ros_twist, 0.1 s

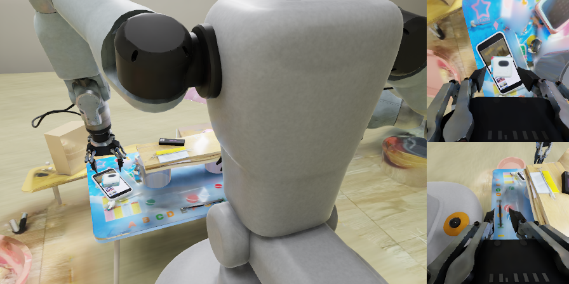R 279 -4 128, 0 76 -65, 100 -1 0, 29. L 474 292 50, 18 -3 -98, -17 -99 0, 66. Camera -473 299 663, 81 -30 -49, -35 -94 0

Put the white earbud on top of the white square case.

right_twist: {linear: {x: 0.000, y: 0.000, z: 0.000}, angular: {x: 0.00, y: 0.00, z: 0.00}}
right_gripper: {position: 0.030}
left_twist: {linear: {x: 0.009, y: -0.005, z: 0.020}, angular: {x: -0.02, y: -0.02, z: 0.01}}
left_gripper: {position: 0.066}
